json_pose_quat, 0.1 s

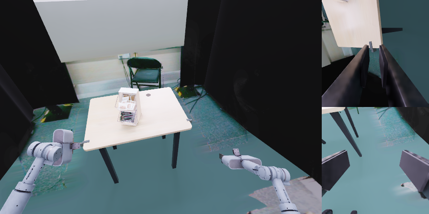R 624 -388 80, 69 3 -72, 3 -100 -1, 88. L 617 474 181, 61 7 -79, -79 -8 -61, 16. Base. Camera 118 -2 887, 76 1 -65, 1 -100 -1
{"right": {"position": [0.624, -0.388, 0.080], "rotation": [0.010, -0.928, -0.012, -0.373], "gripper": 0.088}, "left": {"position": [0.617, 0.474, 0.181], "rotation": [0.241, -0.702, 0.635, -0.214], "gripper": 0.016}, "base": [0.000, 0.000, 0.000]}

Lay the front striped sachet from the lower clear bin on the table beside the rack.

{"right": {"rotation": [0.010, -0.928, -0.011, -0.373]}, "left": {"gripper": 0.015}, "base": [0.009, 0.001, -0.020]}
